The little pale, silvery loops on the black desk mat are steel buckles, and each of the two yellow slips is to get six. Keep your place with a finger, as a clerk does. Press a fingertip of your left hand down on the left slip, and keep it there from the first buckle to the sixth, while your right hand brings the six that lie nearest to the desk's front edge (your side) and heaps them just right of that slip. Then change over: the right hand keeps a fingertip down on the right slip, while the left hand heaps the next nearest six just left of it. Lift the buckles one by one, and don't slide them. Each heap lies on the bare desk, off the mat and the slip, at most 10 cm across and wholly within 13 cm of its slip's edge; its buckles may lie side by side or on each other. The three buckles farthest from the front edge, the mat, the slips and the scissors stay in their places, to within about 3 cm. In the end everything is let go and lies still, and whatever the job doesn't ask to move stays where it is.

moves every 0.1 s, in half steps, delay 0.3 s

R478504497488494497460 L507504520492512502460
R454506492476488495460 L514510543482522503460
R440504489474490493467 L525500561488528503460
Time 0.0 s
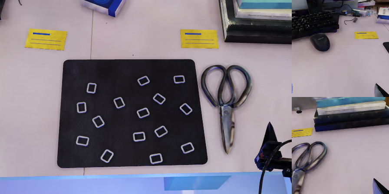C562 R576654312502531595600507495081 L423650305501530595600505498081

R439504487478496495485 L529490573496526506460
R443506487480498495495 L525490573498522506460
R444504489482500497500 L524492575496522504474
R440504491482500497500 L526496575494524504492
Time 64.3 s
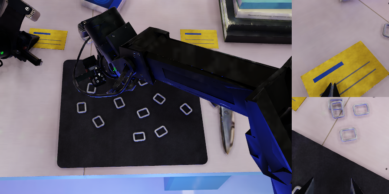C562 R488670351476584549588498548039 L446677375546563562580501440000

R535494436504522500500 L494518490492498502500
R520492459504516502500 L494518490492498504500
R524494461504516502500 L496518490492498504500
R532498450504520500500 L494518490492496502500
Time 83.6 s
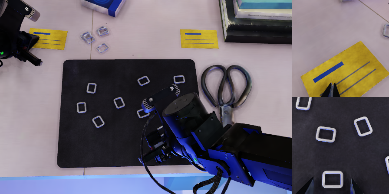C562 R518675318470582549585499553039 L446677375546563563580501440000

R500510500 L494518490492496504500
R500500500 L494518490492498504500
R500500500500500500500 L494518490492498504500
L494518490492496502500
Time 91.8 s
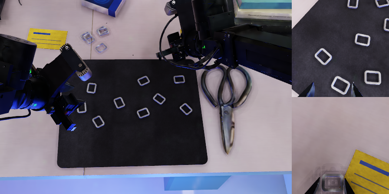C562 R532673374474577558591500541024 L476668330552577536558499418039

R539480514508498502490 L515494483
R533482514508500502490 L517490489
R521482513508500502490 L514490497
R517482513508500500490 L510492500
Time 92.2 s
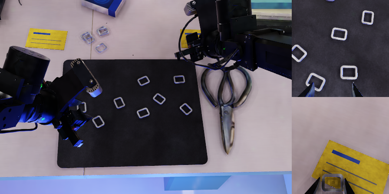C562 R540673374473576559591501541024 L479669324552579532555498417039

R511482513508498500490 L508494502
R515482513508500500490 L508494502
R515482513506500502490 L508494502
R515484513506500502490 L506494502
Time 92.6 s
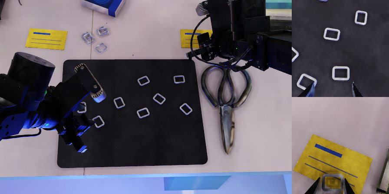C562 R544674375473576559591500541024 L480670323552579533556498417039

R513484513506500502490 L506496500
R510484510506500500490 L508494502
R506484510506500500490 L508492504
R500484510506500500490 L506492506
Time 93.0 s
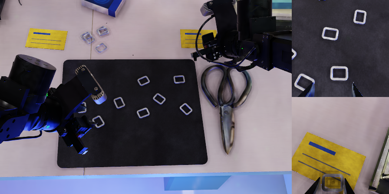C562 R548674375473576559591501541024 L481670322552579533556498417039

R500484510506500500490 L504492504
R500484510506500500490 L506492504
R500484510506500502490 L504492504
R500484510506500502490 L504490504
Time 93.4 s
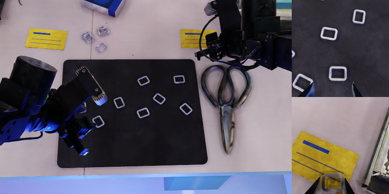C562 R548674375473576559591501541024 L481670322552579533556498417039

R500484510506502500490 L506490504
R500484510506502500490 L506492506
R500484510506502500490 L506492504
R502482510506502500490 L504490504
R502482510506502500490 L504490506
R502484510506502500490 L506492504
R500484510506502500490 L506492504
R501482512506502500490 L504490506
R501482512506502500490 L504490506
R502482510506502500490 L506492504
R502482510506502500490 L506492504
R501482512506502500490 L504490506
R501482512506502500490 L506490504
R502482510506502500490 L506492504
R502482510506502500490 L504492506
R501482512506502500490 L504490506
R501482512506502500490 L506490504
R502482510506502500490 L506492504
R502482510506502500490 L504492506
R499482512506502502490 L493486522506492496461
R501482512506502500490 L482480539508486494461
R502482510506502500490 L469482559508484492475
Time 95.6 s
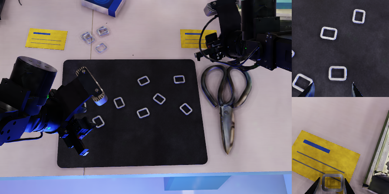C562 R548674375473576559591501541024 L481670322552579533556498417039

R502482510506502500490 L465484568508484492495
R501482512506502500490 L469484565508488492500
R501482512506502500490 L471484563508490492500
R502482510506502500490 L469486567508490492500
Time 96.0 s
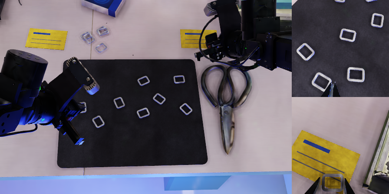C562 R548674375473576559591501541024 L474670331549577541565499424000

R502482510506502500490 L467488564508490492500
R499482512506502500490 L469488565508492492500
R501484512506502500490 L469488569508492492500
R502482510506502500490 L469488567508492492500
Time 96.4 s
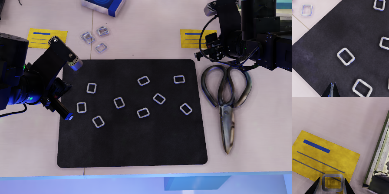C562 R548674375473576559591501541024 L466670343548574547571499429000

R501482512506502500490 L467488566508492494500
R501482512506502500490 L467488566510490494500
R500482510506502502490 L467490564510490494500
R502482510506502502490 L469492563508492492500
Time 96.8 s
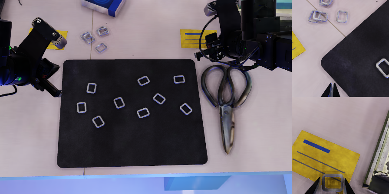C562 R548674375473576559591501541024 L458670355546572552576499435000

R501482512506500500490 L471492559508492492500
R499482512506500500490 L478492549508494494500
R500482510506502502490 L484490541506494494500
R500482510506502502490 L490488532506496494500
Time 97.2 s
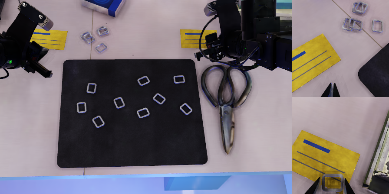C562 R548674375473576559591501541024 L452672364543570557580499440000

R499482512506500500490 L493490526506498494500
R499482512506500500490 L497494524506500496500
R500482510506502502490 L497496522
R500482510506502502490 L497494520
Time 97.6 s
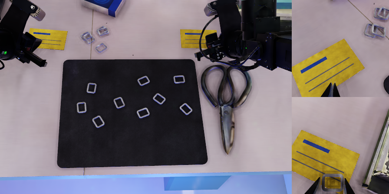C562 R549674375473576559591501541024 L448673369542569559582499442000

R499482512506500500490 L497492520504502496500
R499482512506500500490 L497492520504502496500
R500482510506502502490 L497494516
R500482510506502502490 L502494510
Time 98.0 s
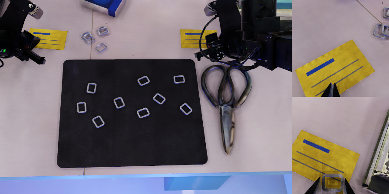C562 R549674375473576559591501541024 L447674372542569559582499443000

R499482512506500500490 L504490508
R499482512506500500490 L506488506
R500482510506502502490 L506488504
R500482510506502502490 L506488504
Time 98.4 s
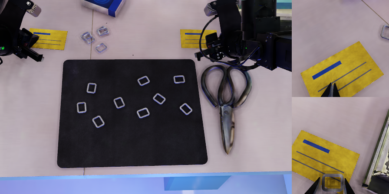C562 R549674375473576559591501541024 L446675374542568559582498443000

R499482512506500500490 L506488504
R499482512506500500490 L506488504
R500484510506502502490 L506488504
R500484510506502502490 L506488504
R500482510506502500490 L504490504
R499482512506500500490 L502492504
R499482512506500500490 L502492504
